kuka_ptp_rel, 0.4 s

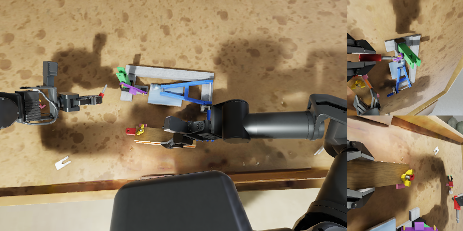R joints 113 -131 -77 -122 -60 28 -1, 318 11 59, 14 69 -71, 98 -20 0, 56. L joints -50 68 -57 -95 94 54 -19, 462 244 151, 26 -71 -65, -44 -69 57, 16. Camera 146 -2 848, 30 -4 -95, -11 -99 0

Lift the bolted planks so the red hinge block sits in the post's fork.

R: PTP_REL {A1 -4.22, A2 1.61, A3 -0.57, A4 -5.80, A5 2.07, A6 3.74, A7 -2.06}
R: GRIP(41.4)
L: GRIP(0.0)
